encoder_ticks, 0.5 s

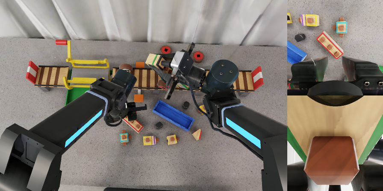R joints 11 111 54 53 -52 -14, 439 -27 311, 46 89 -5, -87 45 -19, 31. L joints -27 117 74 -45 3 -31, 322 77 122, 0 -7 -100, -9 99 -7, 28. Camera 150 3 845, 33 1 -94, -1 -100 -1
2168,3308,2658,2656,1460,1887,31,1746,3378,2887,1540,2081,1690,28

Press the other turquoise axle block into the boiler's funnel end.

2164,3308,2670,2639,1449,1926,0,1734,3398,2871,1551,2043,1678,28
